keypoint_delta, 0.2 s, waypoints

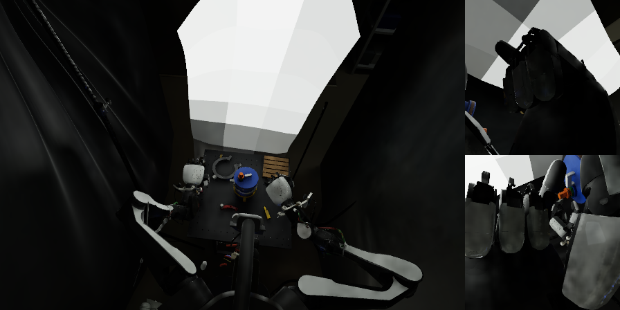R 228 951 489, -12 90 43, 60 41 -69, 21, tips 38 96 68, 41 49 72, 22 74 4, 36 74 -10, 49 73 -28. L -106 1066 633, 54 58 60, -18 -62 76, 35, tips 24 -101 84, 23 -38 86, 23 -73 23, 40 -70 13, 57 -68 2. Camera 1168, 2 83 56, 100 -3 0

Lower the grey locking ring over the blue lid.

R502500501499497504507503494t500500500i500500500 L516511495485523494508495496
